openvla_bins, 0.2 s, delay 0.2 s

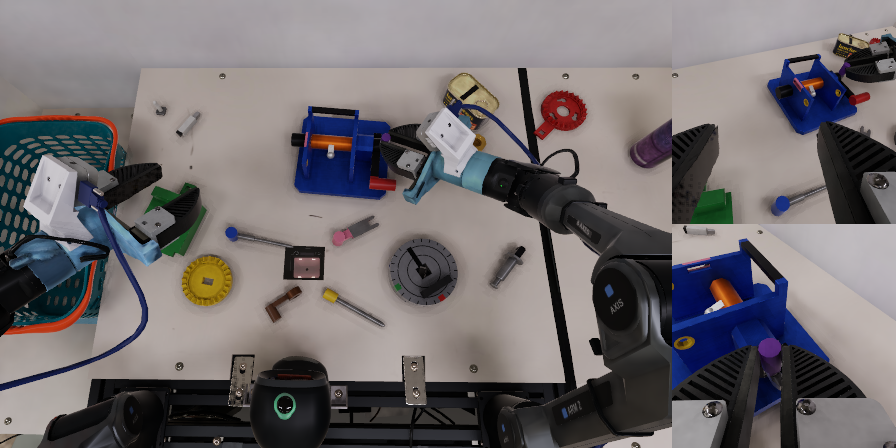R 95 -139 677, -71 -39 59, 58 -79 18, 14. L -220 -51 531, 57 -54 61, 81 47 -35, 67. Camera 685, -1 -29 -96

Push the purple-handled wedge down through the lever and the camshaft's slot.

128 128 128 128 128 128 80 128 128 128 128 128 128 184
